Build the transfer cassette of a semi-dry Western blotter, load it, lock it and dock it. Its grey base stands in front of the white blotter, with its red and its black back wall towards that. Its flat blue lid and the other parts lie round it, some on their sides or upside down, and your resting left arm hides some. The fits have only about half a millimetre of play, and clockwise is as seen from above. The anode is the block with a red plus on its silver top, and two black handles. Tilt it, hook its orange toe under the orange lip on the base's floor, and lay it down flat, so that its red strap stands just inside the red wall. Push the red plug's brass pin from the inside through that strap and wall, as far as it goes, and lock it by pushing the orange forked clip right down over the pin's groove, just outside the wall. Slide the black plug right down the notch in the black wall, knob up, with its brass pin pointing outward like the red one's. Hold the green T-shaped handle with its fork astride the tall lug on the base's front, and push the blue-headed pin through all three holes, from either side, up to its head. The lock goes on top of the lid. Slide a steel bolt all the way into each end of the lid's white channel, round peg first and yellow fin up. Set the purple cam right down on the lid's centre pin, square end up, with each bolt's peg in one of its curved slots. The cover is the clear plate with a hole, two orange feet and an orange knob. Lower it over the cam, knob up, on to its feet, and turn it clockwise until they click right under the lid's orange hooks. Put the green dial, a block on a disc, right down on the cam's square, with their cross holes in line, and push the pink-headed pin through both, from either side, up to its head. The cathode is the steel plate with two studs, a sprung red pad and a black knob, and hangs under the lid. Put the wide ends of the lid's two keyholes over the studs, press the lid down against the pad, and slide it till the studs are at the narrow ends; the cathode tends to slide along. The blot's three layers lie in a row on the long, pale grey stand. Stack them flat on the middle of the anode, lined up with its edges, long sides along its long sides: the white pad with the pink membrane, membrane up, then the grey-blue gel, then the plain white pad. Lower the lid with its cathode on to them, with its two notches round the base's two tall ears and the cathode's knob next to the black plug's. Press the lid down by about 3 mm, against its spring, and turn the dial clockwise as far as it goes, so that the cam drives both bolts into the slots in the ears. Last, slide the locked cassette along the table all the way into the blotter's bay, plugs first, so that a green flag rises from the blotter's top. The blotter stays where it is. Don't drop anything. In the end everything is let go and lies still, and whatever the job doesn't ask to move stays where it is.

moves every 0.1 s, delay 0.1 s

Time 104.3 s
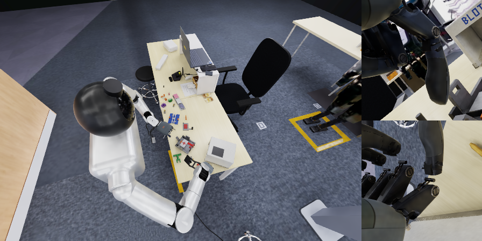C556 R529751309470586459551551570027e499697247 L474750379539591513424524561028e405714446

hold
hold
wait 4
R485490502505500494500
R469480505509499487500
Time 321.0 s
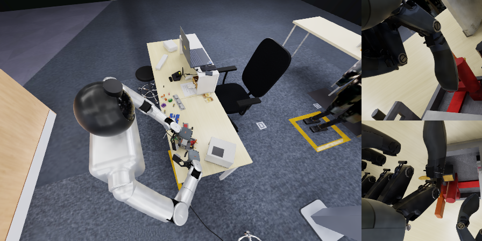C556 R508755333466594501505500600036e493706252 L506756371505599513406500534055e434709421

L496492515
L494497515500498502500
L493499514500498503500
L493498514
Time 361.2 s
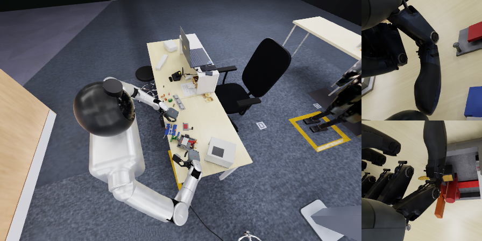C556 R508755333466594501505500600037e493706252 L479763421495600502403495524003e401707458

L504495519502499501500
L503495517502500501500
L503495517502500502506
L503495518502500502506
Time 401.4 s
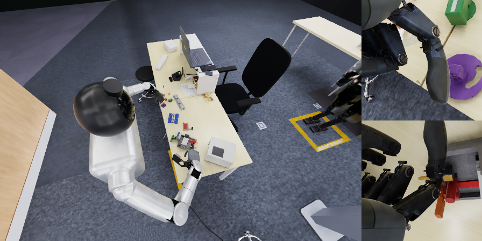C556 R508755333466594501505500600037e493706252 L448753467481588457422459452029e374709451

L496499504498497501500
L496500505499497501500
L497500505499498501500e496495506
L497500504498498501500e496494508
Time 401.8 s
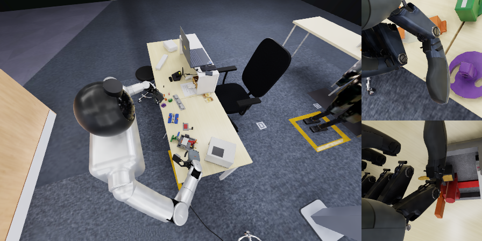C556 R508755333466594501505500600037e493706252 L447753468481587454424457450029e374709451

L496500505
L497500504499498501500
L498499504
L498499504499498500500
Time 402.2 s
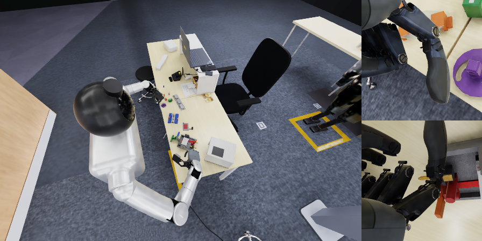C556 R508755333466594501505500600037e493706252 L446753469481586452426455449029e373708453

L498499503
L497500503499498501500
L497500504
L498499504499498501500e497494507
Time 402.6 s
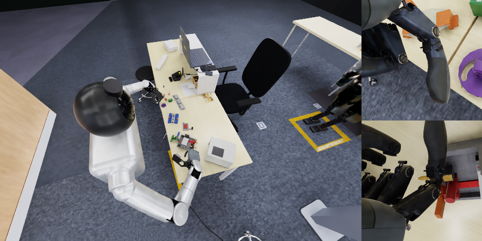C556 R508755333466594501505500600037e493706252 L445753470482585451427455448029e373708453

L498499503e496493508
L497500504500499501500
L497500503499498501500
L498500504
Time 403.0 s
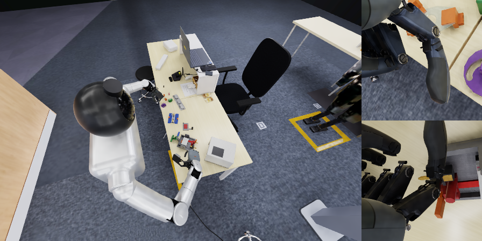C556 R508755333466594501505500600037e493706252 L444753471482584449429453447029e372706455

L499500503
L499499502
Le498496504
hold
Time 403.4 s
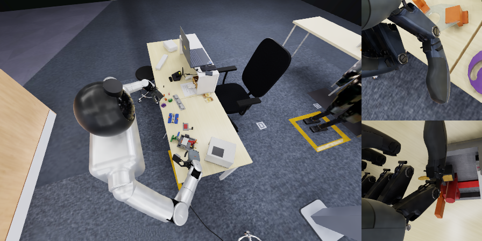C556 R508755333466594501505500600038e493706252 L444753472482584449430453447029e371706455

hold
hold
hold
L506501498501502497500
L511503495503505495500
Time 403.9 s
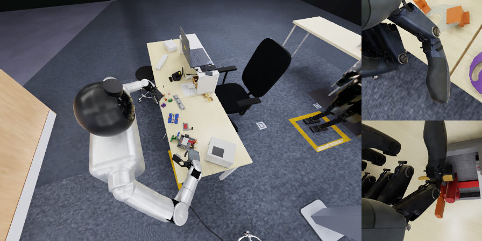C556 R508755333466594501505500600038e493706252 L444753472482584449429453447029e371705456

L513503494504506495500
L512502495503506495500
L512501496503506495500
L512502496505505494500
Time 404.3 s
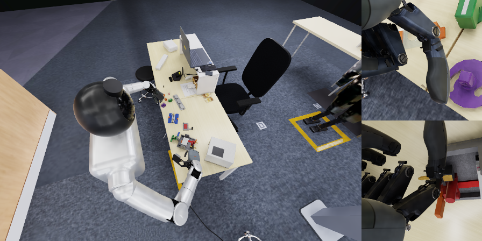C556 R508755333466594501505500600038e493706252 L449754470485588455422461451029e372705456

L513503496505505494500
L510502496504505496500
L511502497505504495500
L513503498507505493500
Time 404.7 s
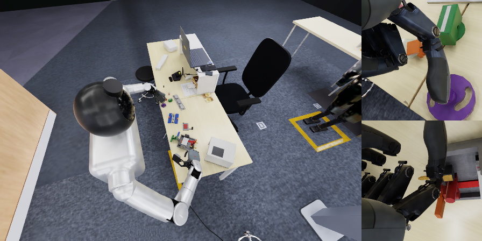C556 R508755333466594501505500600038e493706252 L453755468488592462416471455029e373706456

L513504497507505493500
L512505500509504493500
L512507503511504493500
L507505502508503495500
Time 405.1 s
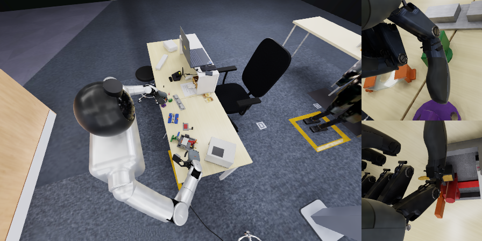C556 R508755333466594501505500600038e493706252 L458757468496597475411486458029e374706456

L502505504507501497500
L500507508509499498500
L499509508509499498500
L499507504506500499500
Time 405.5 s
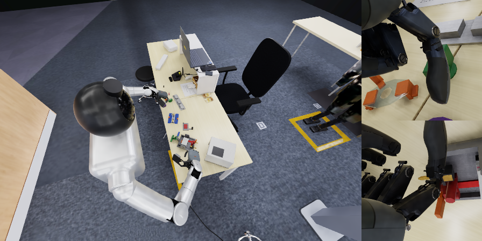C556 R508755333466594501505500600038e493706252 L460759471501599488410496457029e374706456

L497507502503500500500
L496507504503499500500
L495507504503499500500
L496507503503499500500
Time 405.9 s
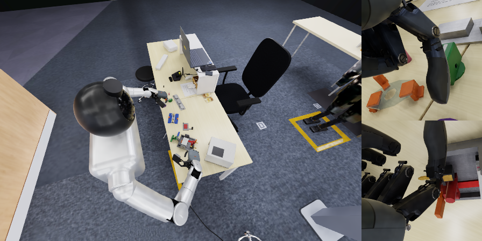C556 R508755333466594501505500600038e493706252 L459762473502600494410499457029e373707455

L497507503503499501500
L497506502503499501500
L498504502
L497505502502499500500
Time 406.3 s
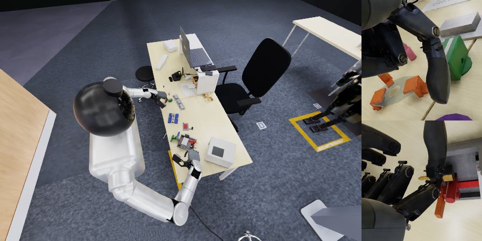C556 R508755333466594501505500600038e493706252 L458764475501600499410500456029e373707454

L498505501
L499505499
L500505500
L500504500
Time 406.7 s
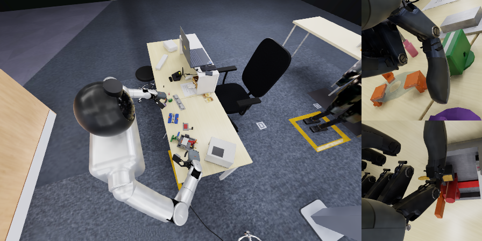C556 R508755333466594501505500600038e493706252 L457766475501600500411501455030e373707454

L501503500
L501503499
L501503499
L501503500
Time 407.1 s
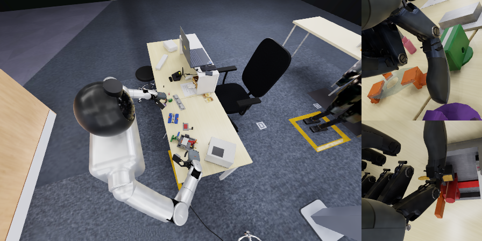C556 R508755333466594501505500600038e493706252 L457767475501600500411501455030e373708454

L501503500
L501503499
L501504499
L501503500
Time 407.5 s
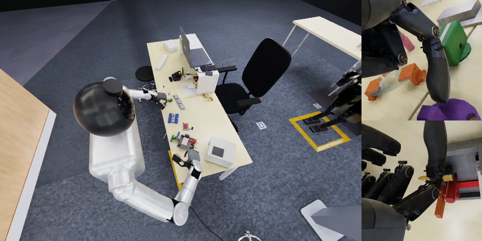C556 R508755333466594501505500600038e493706252 L457768475501600500411501455030e374708453

L501503500
hold
hold
hold
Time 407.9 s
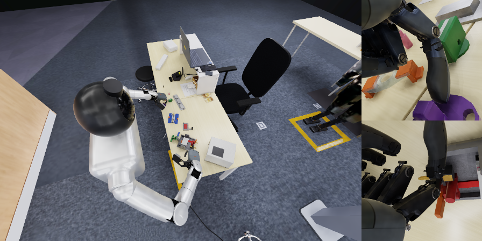C556 R508755333466594501505500600038e493706252 L457769475501600500411501455030e374708453

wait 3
L500500500500500500467
L500500500500500500467
L500500500500500500494
hold
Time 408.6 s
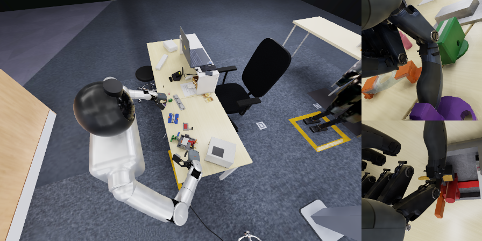C556 R508755333466594501505500600038e493706252 L457769475501600500411501455009e374708453

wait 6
L501487498499501501496
L501474496
L502478495498502502496
L501490490497504504496
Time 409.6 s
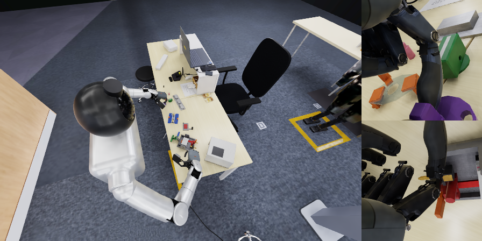C556 R508755333466594501505500600038e493706252 L458763473500600498410499456009e373707455

L503492489497505505496
L504492489496505505496
L505492490496504504496
L504495494498503502496
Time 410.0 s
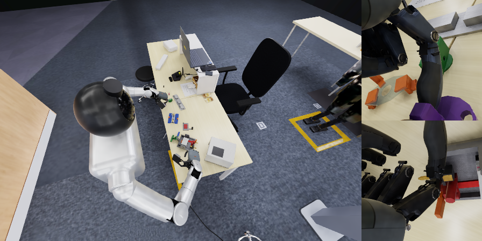C556 R508755333466594501505500600038e493706252 L459761468492599492408490463009e375706457

L503495493498503502496
L503494489497504504496
L505493488497505505496
L505493489497505504496
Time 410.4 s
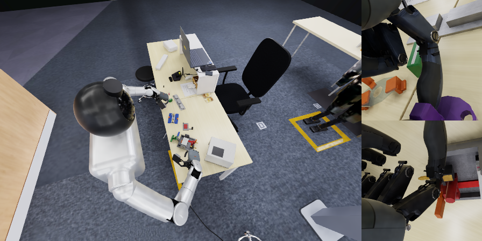C556 R508755333466594501505500600038e493706252 L460759464487598489407484468009e377706458

L505492489496505504496
L503495493498503503496
L503495494498502502496
L503495489497504504496
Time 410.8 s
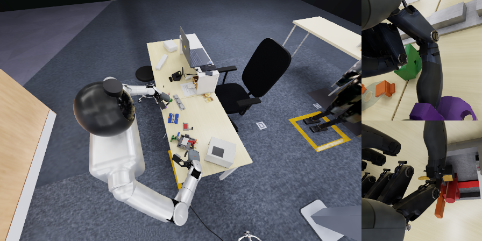C556 R508755333466594501505500600038e493706252 L461757460481597485406477474009e381706459

L505493487496505504496
L505492487496505504496
L505493488496504504496
L504495492498503502496
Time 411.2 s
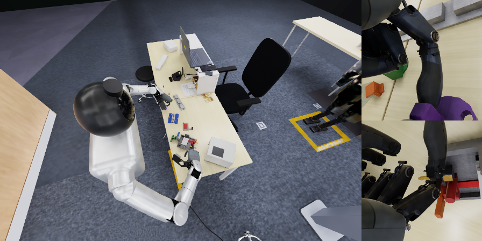C556 R508755333466594501505500600038e493706252 L463754455473594481406470482009e385706459

L503496492498503502496
L502496490497504504496
L504495489496504504496
L504495490497503504496
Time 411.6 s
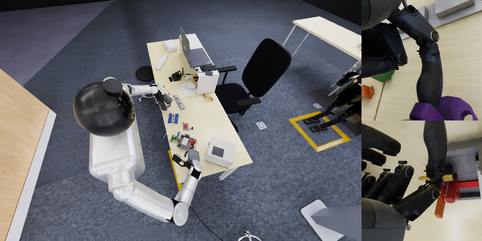C556 R508755333466594501505500600038e493706252 L464753451468592478407465488009e388707459

L504495491498503503496
L503496492497503503496e508493509
L502497494498502502497e506491511
L501497499500502502497
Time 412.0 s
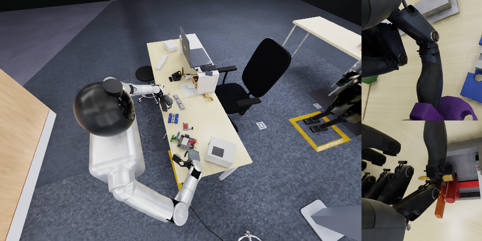C556 R508755333466594501505500600038e493706252 L465751447463590475408461494009e393706460

L501497496499502502497
L502497495498502502497
L502497494498502502497e506493508
L501498495499502502497e506491510
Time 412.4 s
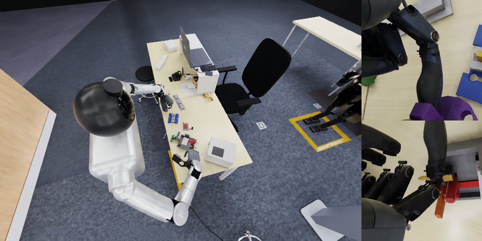C556 R508755333466594501505500600038e493706252 L466750445460588475409458498009e395705462

L500498500500502502497
L501498499
L501498498499501501497
L500499497e504493507
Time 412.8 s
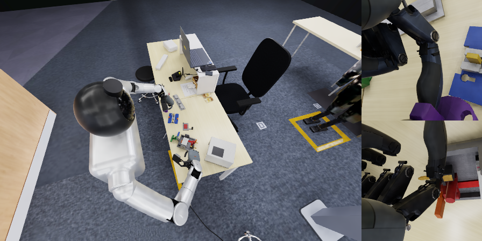C556 R508755333466594501505500600038e493706252 L466749444458587474410456500009e397703464

L500499497499501502497e504492508
L500498501
L501498499500501501497
L500499498499502501497
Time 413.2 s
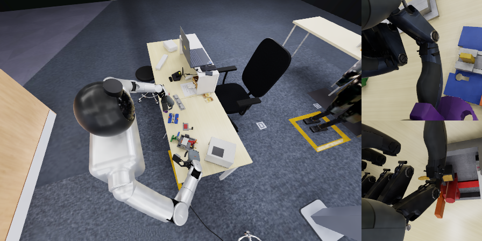C556 R508755333466594501505500600038e493706252 L467748443456586474411455502009e398701466

L500499497e504493506
L501498497499501501497e505492507
L500498500500501502497
L501498499
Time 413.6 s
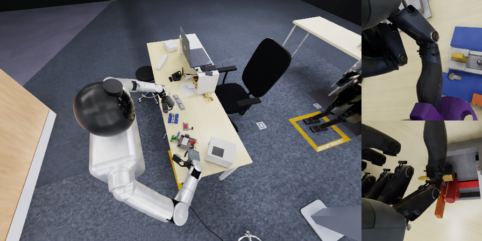C556 R508755333466594501505500600038e493706252 L467748441454585473411454504009e399699467

L500499498500501501497
hold
Le502496504
Le502496504
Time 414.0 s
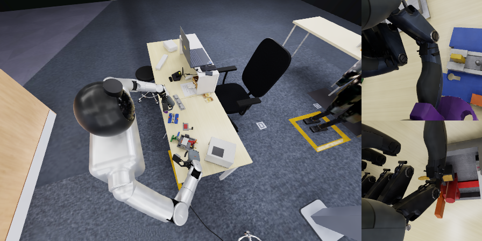C556 R508755333466594501505500600038e493706252 L467748440453584473412453505009e400699467

L500499503
hold
hold
hold
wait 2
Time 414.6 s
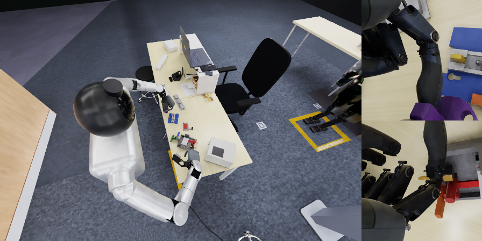C556 R508755333466594501505500600038e493706252 L467747441453584474412453505009e401698468

hold
L504504498503496496497
L509507497506493492497
L506507495505495494497
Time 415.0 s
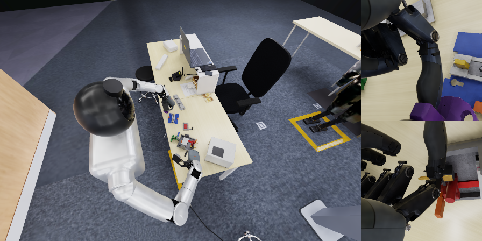C556 R508755333466594501505500600038e493706252 L469748441458587475410456500009e400699467

L507507495505494494497
L510508495507492492497
L507506494505494494497
L506506494504495493497
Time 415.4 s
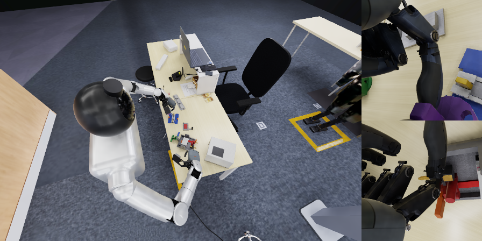C556 R508755333466594501505500600038e493706252 L472751440468593480407465488009e398702465

L509507495506493492497
L506507494505494494497
L506507493504495494497e495514483
L506507495505495494497e495516480
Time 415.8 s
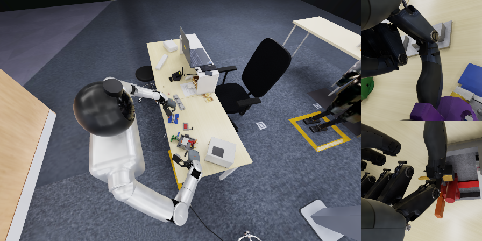C556 R508755333466594501505500600038e493706252 L476754439481597486406478476009e396706460

L506506493504494494497
L505504495503496495497
L504504495502497496497
L504505496503496496497e496512481
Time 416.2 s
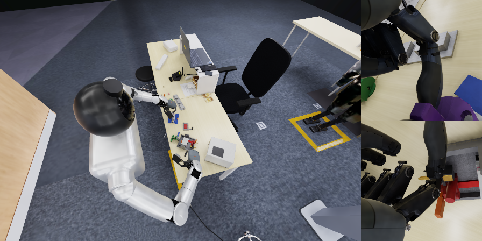C556 R508755333466594501505500600038e493706252 L479756438490599491406487468009e395710454

L503506496503496497497e496514477
L503505495502496497497
L503504496502497497497
L502503497502497497497
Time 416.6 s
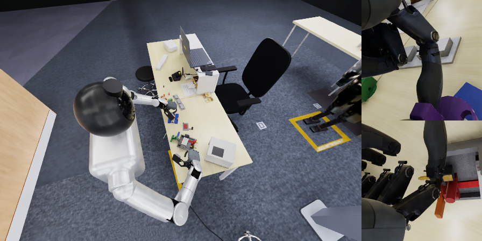C556 R508755333466594501505500600038e493706252 L481757437496600496407494463009e394714448

L501505497e496510479
L500505498e496511476
L499505497499498500497
L500504498
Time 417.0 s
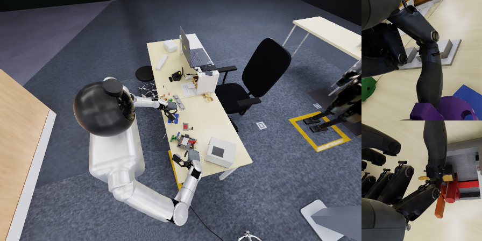C556 R508755333466594501505500600038e493706252 L482758437498600498408497461009e393717442

L501504499501499499497
L501504499e498506483
L500504498500499499497e498507479
L499504497
